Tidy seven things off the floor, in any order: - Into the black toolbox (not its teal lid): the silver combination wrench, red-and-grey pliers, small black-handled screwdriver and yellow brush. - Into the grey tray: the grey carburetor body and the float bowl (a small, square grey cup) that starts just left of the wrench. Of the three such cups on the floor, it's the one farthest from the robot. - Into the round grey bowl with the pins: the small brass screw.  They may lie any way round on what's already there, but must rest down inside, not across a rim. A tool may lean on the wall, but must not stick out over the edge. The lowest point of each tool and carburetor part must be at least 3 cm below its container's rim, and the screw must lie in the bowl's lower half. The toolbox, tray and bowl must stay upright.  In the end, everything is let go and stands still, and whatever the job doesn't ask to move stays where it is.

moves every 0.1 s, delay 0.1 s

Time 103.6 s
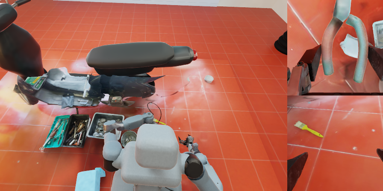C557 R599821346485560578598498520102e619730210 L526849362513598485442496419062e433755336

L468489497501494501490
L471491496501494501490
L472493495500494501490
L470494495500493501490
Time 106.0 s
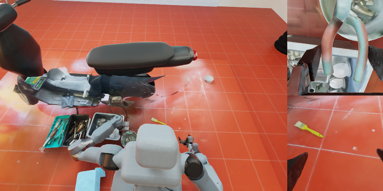C557 R599821346485560578598498520102e619730210 L449838357503600496504496400062e389742291

L466496496502490501490
L468496496501491502490
L467496497502491502490e499500476
L467497495502489501490
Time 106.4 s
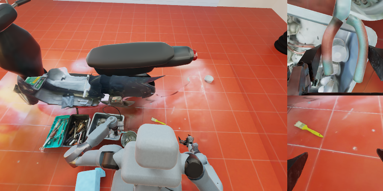C557 R599821346485560578598498520102e619730210 L436836357501600499516499401062e387741281

L468497496501491502490
L467496497502491502490
L464496496502489502490
L466497495501490502490
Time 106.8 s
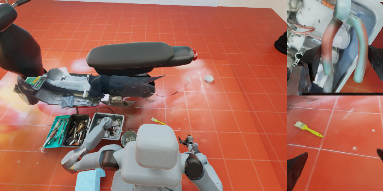C557 R599821346485560578598498520102e619730210 L424834356500600501529501404062e386740273

L467497496502490502490
L464497496502490502490
L467497496502491502490
L467497496502491502490
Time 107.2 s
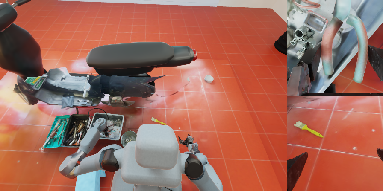C557 R599821346485560578598498520102e619730210 L410833355497600503541504409062e387740265

L465497495502489501490
L466497495502490502490
L465497496502490502490
L464497495503490501490
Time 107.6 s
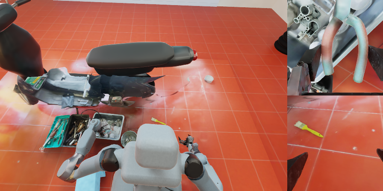C557 R599821346485560578598498520102e619730210 L398832354495600506553508415062e387739260

L466497496502491502490
L467497495502491502490
L464496496503490501490
L466497495502490501490
